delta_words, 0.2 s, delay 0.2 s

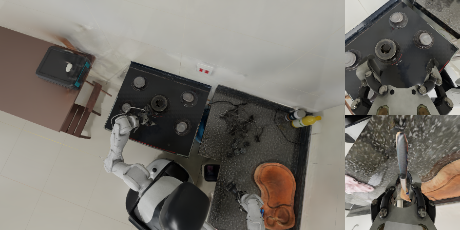R 461 1313 -286, 2 100 0, 78 -1 63, 17. L -142 1217 269, 70 60 39, 48 2 -88, 120. Camera 1406, 0 98 22, 100 0 0

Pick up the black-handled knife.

R left 9 up 15 away 55 tipaway 10 ccw 2 tipleft 4 close 17
